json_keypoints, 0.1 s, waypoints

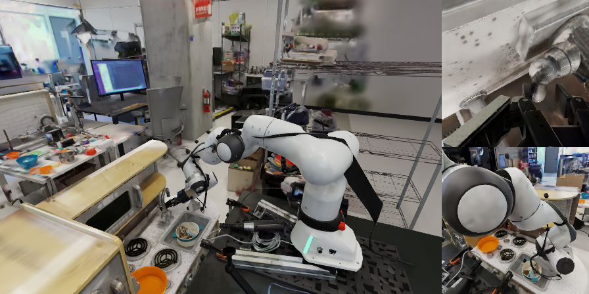R 755 -112 57, 71 46 -53, -16 84 52, 33. Camera 40 661 894, 39 -82 -42, -90 -43 0
{"arm": {"points": [669.7, -166.9, 120.3, 759.1, -133.8, 42.8, 750.8, -89.3, 70.4]}}

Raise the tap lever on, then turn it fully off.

{"arm": {"points": [673.0, -168.2, 116.2, 761.4, -133.9, 38.0, 753.1, -89.8, 65.7]}}
